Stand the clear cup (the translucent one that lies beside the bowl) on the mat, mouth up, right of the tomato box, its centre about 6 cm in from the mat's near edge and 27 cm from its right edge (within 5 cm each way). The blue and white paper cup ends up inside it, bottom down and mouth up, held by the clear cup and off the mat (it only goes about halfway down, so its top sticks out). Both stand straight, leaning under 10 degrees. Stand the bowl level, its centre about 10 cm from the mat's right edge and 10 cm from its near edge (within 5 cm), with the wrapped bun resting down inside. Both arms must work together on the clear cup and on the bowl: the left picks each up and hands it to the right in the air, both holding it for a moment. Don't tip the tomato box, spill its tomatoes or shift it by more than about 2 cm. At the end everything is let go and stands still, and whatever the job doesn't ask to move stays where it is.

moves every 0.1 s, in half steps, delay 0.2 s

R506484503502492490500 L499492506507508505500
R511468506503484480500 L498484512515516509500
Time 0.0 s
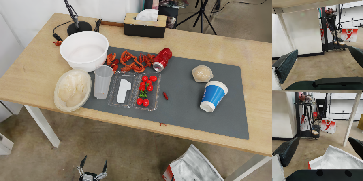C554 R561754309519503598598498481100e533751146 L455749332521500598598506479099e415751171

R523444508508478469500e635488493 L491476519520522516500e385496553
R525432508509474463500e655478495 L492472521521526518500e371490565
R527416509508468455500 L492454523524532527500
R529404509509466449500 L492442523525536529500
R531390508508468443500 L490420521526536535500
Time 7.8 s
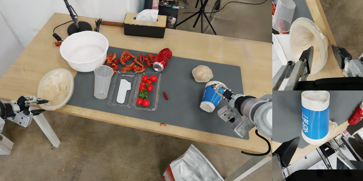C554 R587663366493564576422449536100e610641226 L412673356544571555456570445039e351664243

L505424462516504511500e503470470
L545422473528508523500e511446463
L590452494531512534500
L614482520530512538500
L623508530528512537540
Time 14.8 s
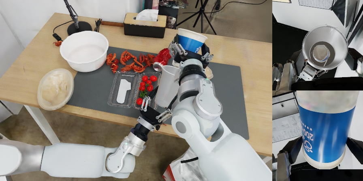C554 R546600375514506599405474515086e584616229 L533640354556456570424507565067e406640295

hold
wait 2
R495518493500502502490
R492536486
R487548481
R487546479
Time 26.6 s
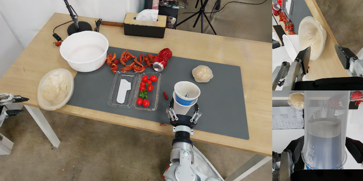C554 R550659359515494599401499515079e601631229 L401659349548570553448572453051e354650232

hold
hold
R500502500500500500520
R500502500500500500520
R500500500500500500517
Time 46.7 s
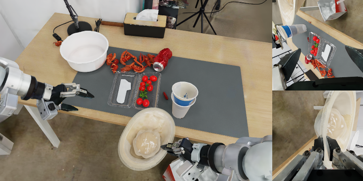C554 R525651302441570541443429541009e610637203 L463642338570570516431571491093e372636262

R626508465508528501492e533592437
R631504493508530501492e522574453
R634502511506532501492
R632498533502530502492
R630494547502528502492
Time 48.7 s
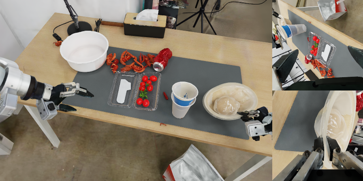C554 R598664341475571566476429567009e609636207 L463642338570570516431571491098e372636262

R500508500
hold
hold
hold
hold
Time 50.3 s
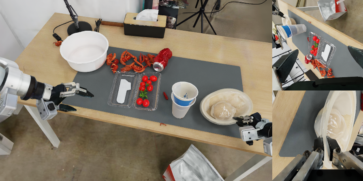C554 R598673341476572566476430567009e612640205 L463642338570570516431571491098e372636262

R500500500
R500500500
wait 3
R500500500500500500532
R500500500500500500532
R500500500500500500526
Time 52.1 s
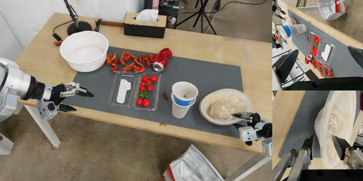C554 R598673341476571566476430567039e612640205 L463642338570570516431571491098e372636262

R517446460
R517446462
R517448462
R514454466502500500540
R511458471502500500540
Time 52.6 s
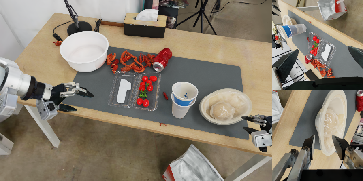C554 R601662332476572566476430567039e612640200 L463642338570570516431571491098e372636262

R510466475502500500540
R510470477502500500530e487484483
R506482487500500500518e488484488
R507494495500502500508
hold
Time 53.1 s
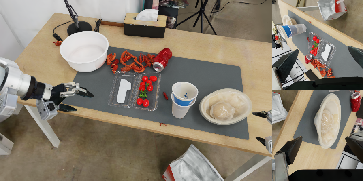C554 R603654325475571566475429566090e611639196 L463642338570570516431571491098e372636262

hold
hold
hold
hold
hold
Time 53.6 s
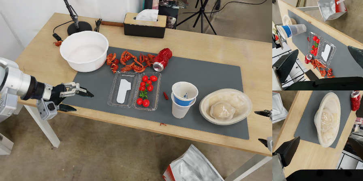C554 R604653325476571566476429567098e610638196 L463642338570570516431571491098e372636262

hold
hold
hold
hold
hold
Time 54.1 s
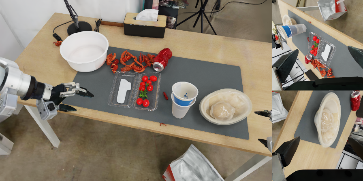C554 R604653325476571566476429567098e610638196 L463642338570570516431571491098e372636262

hold
hold
hold
hold
hold
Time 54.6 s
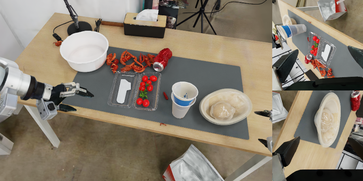C554 R604653325476571566476429567098e610638196 L463642338570570516431571491098e372636262

done
